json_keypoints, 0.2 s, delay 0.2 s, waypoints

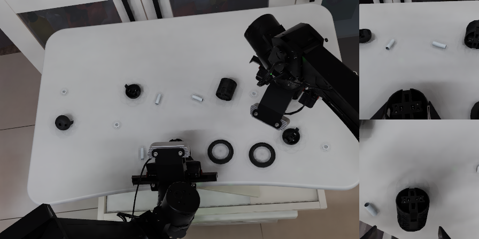R 424 -102 62, 27 -19 -94, 56 83 0, 55. L 293 143 32, 94 4 -34, 4 -100 -1, 36. Camera 0 11 849, 40 14 -90, 5 -99 -13
{"right": {"points": [390.7, -79.5, 175.0, 402.7, -133.3, 62.0, 444.6, -71.4, 61.7]}, "left": {"points": [180.2, 137.9, 73.1, 294.2, 114.9, 32.3, 291.8, 171.2, 32.6]}}

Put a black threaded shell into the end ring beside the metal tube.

{"right": {"points": [390.6, -80.0, 175.2, 402.5, -134.6, 62.3, 445.1, -71.4, 62.0]}, "left": {"points": [179.0, 139.1, 72.3, 292.9, 108.0, 31.2, 290.5, 178.3, 31.4]}}
